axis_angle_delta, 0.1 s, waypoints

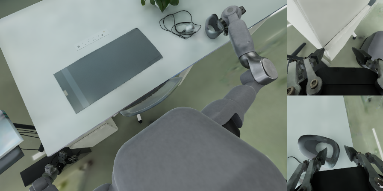R 412 -874 80, 18 -53 -83, -98 -4 -18, 60. L 342 462 -218, 42 -58 -70, -78 -62 5, 87. Camera 96 19 915, 26 -17 -95, -56 -83 0

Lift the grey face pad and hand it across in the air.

right position: 0.2 -0.1 -0.7; rotation: -0.02 -0.44 0.90 0.4; gripper: 5.4
left position: 0.0 -0.1 -0.1; rotation: -0.26 0.87 -0.42 0.1; gripper: 8.8
